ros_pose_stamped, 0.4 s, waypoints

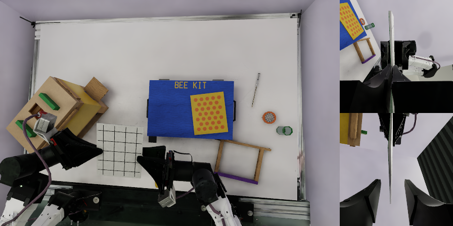R 231 -39 291, 4 98 18, -37 -15 92, 40. L 251 85 315, 43 -90 1, -34 -15 93, 3. Camera 327 -194 896, 5 13 -99, 4 -99 -13
right_pose: {position: {x: 0.2311, y: -0.0390, z: 0.2911}, orientation: {x: -0.104, y: 0.633, z: 0.750, w: 0.159}}
right_gripper: {position: 0.0399}
left_pose: {position: {x: 0.2510, y: 0.0852, z: 0.3152}, orientation: {x: 0.705, y: 0.021, z: 0.283, w: 0.650}}
left_gripper: {position: 0.0028}

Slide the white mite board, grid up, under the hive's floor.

right_pose: {position: {x: 0.2319, y: -0.0374, z: 0.2896}, orientation: {x: -0.097, y: 0.634, z: 0.750, w: 0.158}}
right_gripper: {position: 0.0388}
left_pose: {position: {x: 0.2508, y: 0.0852, z: 0.3162}, orientation: {x: 0.705, y: 0.022, z: 0.283, w: 0.650}}
left_gripper: {position: 0.0000}
